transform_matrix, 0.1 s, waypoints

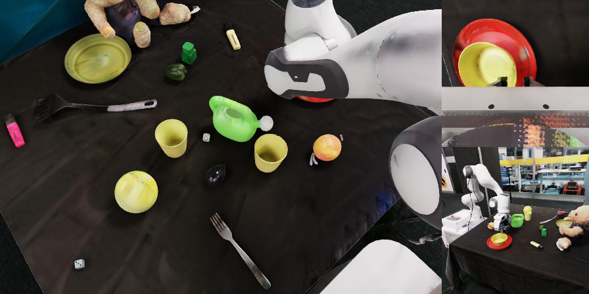R 544 -287 71, -1 -22 -97, 0 97 -22, 26. Camera 244 245 761, 35 -30 -89, -64 -77 1
matrix: -1.000 0.000 -0.008 0.544 0.002 0.975 -0.223 -0.287 0.008 -0.223 -0.975 0.071; gripper: 0.026

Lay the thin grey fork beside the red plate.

matrix: -1.000 -0.003 0.004 0.517 -0.004 0.973 -0.231 -0.235 -0.004 -0.231 -0.973 0.126
